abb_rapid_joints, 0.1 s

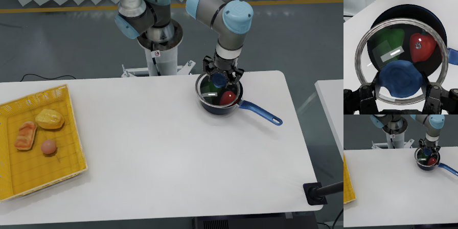R joints 163 -91 -112 -67 90 254, 263 407 163, 0 0 -100, 0 100 0, 62. Camera 781 494 895, -39 -22 -90, -46 89 -1
MoveAbsJ [163.2,-91.3,-112.4,-66.6,90.0,253.9], vmax, fine, tool0;
g_MoveTo 61.9;

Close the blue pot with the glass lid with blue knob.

MoveAbsJ [166.7,-91.0,-113.9,-65.1,90.0,257.3], vmax, fine, tool0;
g_MoveTo 21.9;
